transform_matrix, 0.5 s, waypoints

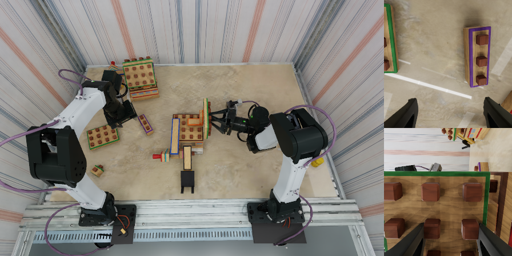R 336 -81 129, 27 96 -1, 2 -1 -100, 45. L 338 251 110, 14 -11 -98, 43 -89 16, 60. Camera -113 -6 845, 49 0 -87, -2 -100 -1
right matrix: 0.962 0.021 0.271 0.336 -0.271 -0.012 0.963 -0.081 0.024 -1.000 -0.005 0.129; gripper: 0.045
left matrix: 0.893 0.427 0.141 0.338 0.443 -0.889 -0.113 0.251 0.077 0.164 -0.983 0.110; gripper: 0.060

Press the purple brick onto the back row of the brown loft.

right matrix: 0.965 0.003 0.262 0.336 -0.261 -0.024 0.965 -0.081 0.009 -1.000 -0.022 0.124; gripper: 0.000
left matrix: 0.828 0.517 0.217 0.367 0.508 -0.856 0.098 0.216 0.236 0.029 -0.971 0.092; gripper: 0.059
